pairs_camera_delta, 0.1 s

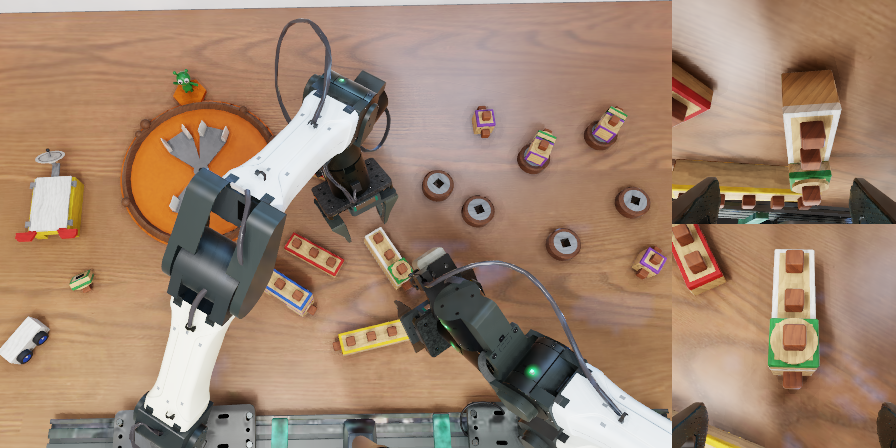R 126 100 817, -37 -31 88, 84 -52 17, 76. L 44 3 851, 27 66 71, 88 -47 10, 59. Camera 887, 0 -32 -95

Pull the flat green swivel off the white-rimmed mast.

R: position x=+0 y=+0 z=-1 rotation rx=+0.7 ry=+0.3 rz=+0.8 grip=-1 | L: position x=+23 y=+17 z=+15 rotation rx=-4.4 ry=-3.7 rz=-3.0 grip=-1
